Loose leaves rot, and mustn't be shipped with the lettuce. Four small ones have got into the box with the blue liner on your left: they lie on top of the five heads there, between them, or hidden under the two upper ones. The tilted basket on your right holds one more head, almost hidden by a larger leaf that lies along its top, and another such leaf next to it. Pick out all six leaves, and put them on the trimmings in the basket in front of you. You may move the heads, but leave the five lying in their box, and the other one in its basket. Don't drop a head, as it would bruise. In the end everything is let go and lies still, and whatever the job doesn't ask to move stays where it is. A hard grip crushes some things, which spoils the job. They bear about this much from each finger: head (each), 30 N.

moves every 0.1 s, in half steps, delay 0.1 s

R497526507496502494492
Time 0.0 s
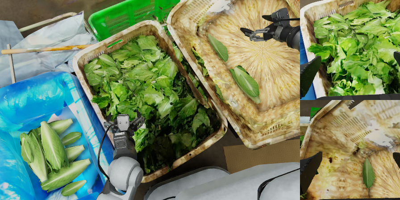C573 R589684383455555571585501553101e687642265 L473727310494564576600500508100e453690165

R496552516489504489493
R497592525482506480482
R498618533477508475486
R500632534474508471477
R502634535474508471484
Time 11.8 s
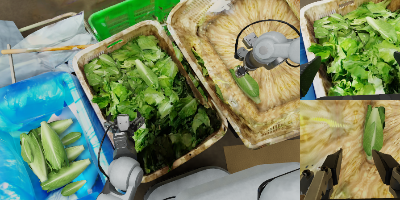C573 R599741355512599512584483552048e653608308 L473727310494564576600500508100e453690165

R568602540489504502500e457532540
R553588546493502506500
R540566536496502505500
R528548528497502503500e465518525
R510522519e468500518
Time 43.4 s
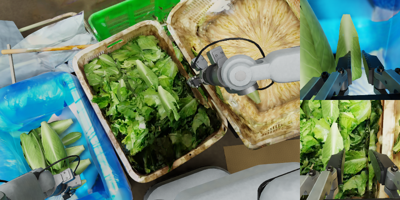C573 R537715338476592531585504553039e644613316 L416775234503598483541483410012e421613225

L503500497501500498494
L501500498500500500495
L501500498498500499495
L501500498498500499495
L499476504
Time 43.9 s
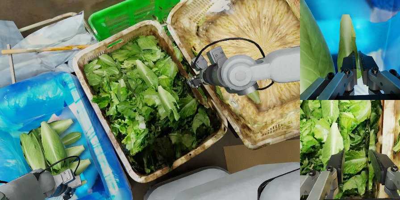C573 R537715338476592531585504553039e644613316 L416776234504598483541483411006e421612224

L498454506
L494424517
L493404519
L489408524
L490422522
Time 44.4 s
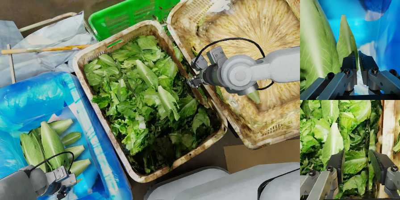C573 R537715338476592531585504553039e644613316 L415760236504598482541482411006e425600224

L492442516
L493456514
L498478506
L499492504
hold
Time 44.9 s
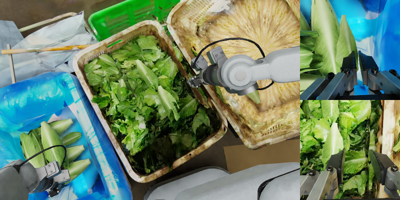C573 R537715338476592531585504553039e644613316 L413749239503598483541483411006e431589224

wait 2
L512474509
L519452518502498501495
L529420530504498500495
L541400532
L553398547506498500495
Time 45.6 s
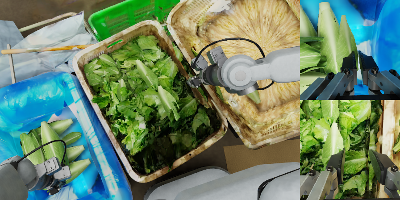C573 R537715338476592531585504553039e644613316 L418737243504599484543483411006e437581223

L565406554506498500495
L580426560504498500495
L591444572
L601468574504500500495e524480498
L604484577e511494506
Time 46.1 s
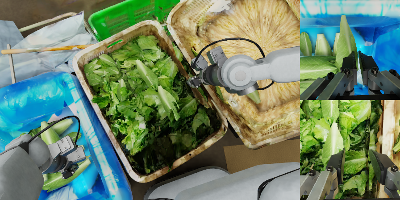C573 R537715338476592531585504553039e644613316 L436718258504599487546487412006e451566222

L609496579505500498495
L607500580
L605512573504502500495
L604524575504502500495
L600548565503500497495
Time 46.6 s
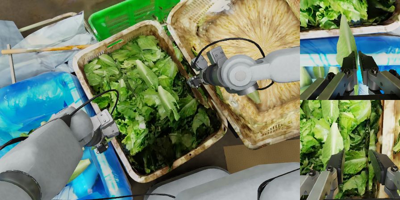C573 R537715338476592531585504553039e644613316 L462718278505600492548491413006e453568231

L592564562e478558594
L577586550503500499495e475576602
L570600547
L558610532501498498495
L551612530503498499495
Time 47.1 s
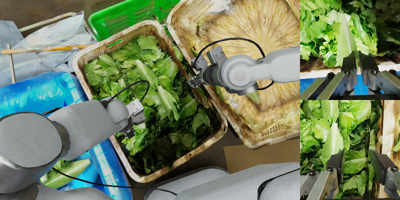C573 R537715338476592531585504553039e644613316 L481737292505600496550494413006e450583254

L545600523
L539588521501500498495
L529564519
L521548512
L511524511503498499530
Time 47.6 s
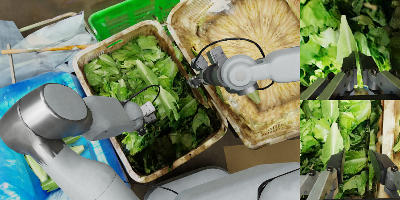C573 R537715338476592531585504553039e644613316 L490758298506600497550495414005e451602271

L504508506503498499530e492514499
L502502501500500500524
L503502499500500500508
hold
hold
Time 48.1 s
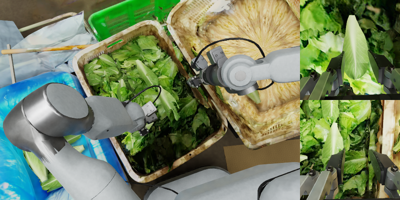C573 R537715338476592531585504553039e644613316 L491760299506600499551496414035e451604272

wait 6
L486476497499512502500
L472452494499522502500
L449416494502532505500
L436396489502542507500
L426390487504546508500
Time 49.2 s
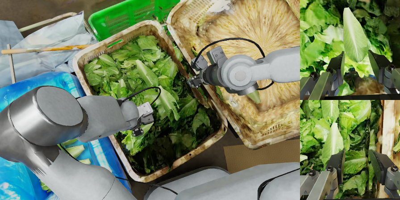C573 R537715338476592531585504553039e644613316 L485749296504600497532496406035e452594266

L418392486504548508500e501406404
L401408478502548507500e496428402
L392420481504548506500
L376446477504548508500
L367462478504548508500
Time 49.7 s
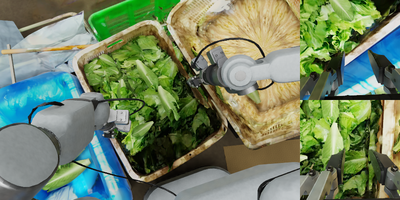C573 R537715338476592531585504553039e644613316 L463726291498600499484499401035e452575245

L365482473502544507500
L362492474504542508500
L364498475504542508500
L362496474502542507500
L364502475502542507500e445538441
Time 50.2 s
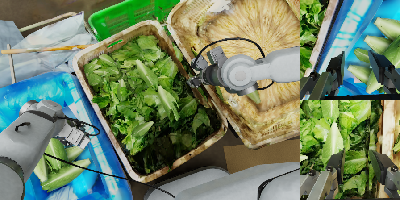C573 R537715338476592531585504553039e644613316 L431723284493600503442498419035e444576232

L363510477504542508500e443546440
L377534480504544506534
L384554478504544506534
L416572484501532503539e466558523
L441576493499520502522e484546560
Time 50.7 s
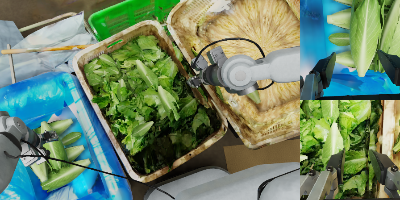C573 R537715338476592531585504553039e644613316 L400734278491599510413497451072e431590223

L463564495495510502512
L482550497
L493524506e503514533
L495508502e506500524
L492498499
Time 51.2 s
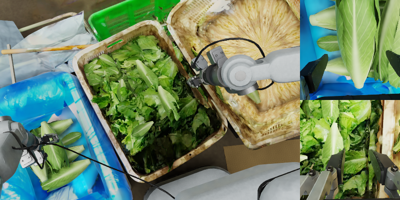C573 R537715338476592531585504553039e644613316 L396744277491599508411495455084e429596232

L494498500
L495498502
L495498502
hold
hold
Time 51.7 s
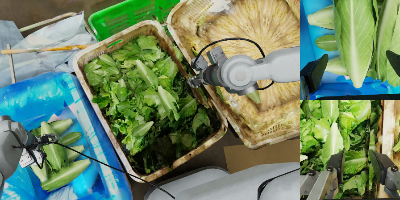C573 R537715338476592531585504553039e644613316 L395744277491599508411495455084e429598235

hold
L500522500496500499500
L502546501493500495500
L504554500493502495500
L502550501494502498500e508534559
L502546501e513528558
L497544497
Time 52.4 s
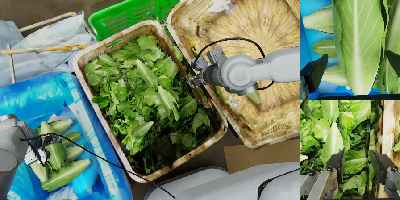C573 R537715338476592531585504553039e644613316 L396754278493600504410496456084e429604242

L497542490
L500538500
L501522503500498500494e504518518
L502508501500498500494e506506513
L498500499500502500488
